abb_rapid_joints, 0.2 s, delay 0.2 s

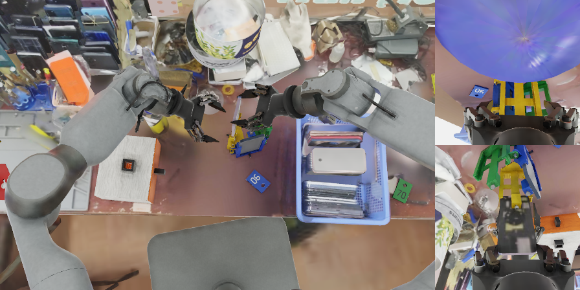R joints 33 26 -80 104 -112 29 25, 500 -96 251, 28 62 -73, -91 41 0, 67. L joints -16 -72 84 -51 129 15 -60, 508 -58 107, -26 -67 -70, 93 -38 2, 89. Camera 177 11 1228, 24 -4 -97, -18 -98 0
T_ROB_R: MoveAbsJ [33.3,25.6,-80.0,104.4,-111.6,28.5,24.5], vmax, fine, tool0;
T_ROB_R: g_MoveTo 67.0;
T_ROB_L: MoveAbsJ [-15.7,-72.1,83.6,-50.9,128.9,15.3,-60.2], vmax, fine, tool0;
T_ROB_L: g_MoveTo 89.0;

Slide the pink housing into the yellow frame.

T_ROB_R: MoveAbsJ [34.8,25.9,-81.8,104.4,-111.1,28.0,24.3], vmax, fine, tool0;
T_ROB_R: g_MoveTo 56.6;
T_ROB_L: MoveAbsJ [-14.4,-75.9,83.7,-44.5,129.0,17.8,-63.7], vmax, fine, tool0;
